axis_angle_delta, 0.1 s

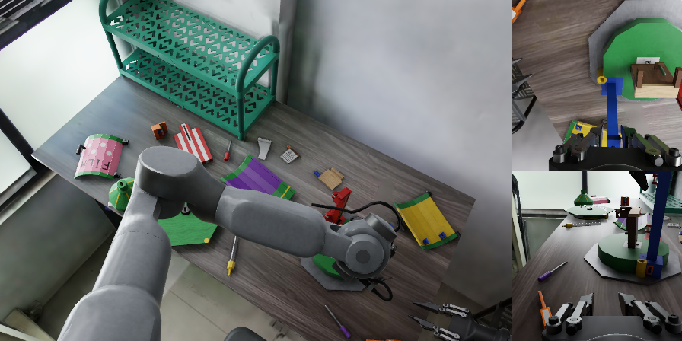R 457 -146 54, -4 93 -37, 100 6 2, 34. L 514 6 174, 50 -12 -86, 24 97 0, 26. Camera 62 53 1073, 43 28 -86, 54 -84 0

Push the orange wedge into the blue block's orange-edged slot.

right position: -1.7 -1.0 -0.3; rotation: -0.31 -0.03 0.95 9.3; gripper: 3.3
left position: 0.0 0.0 0.0; gripper: 2.6
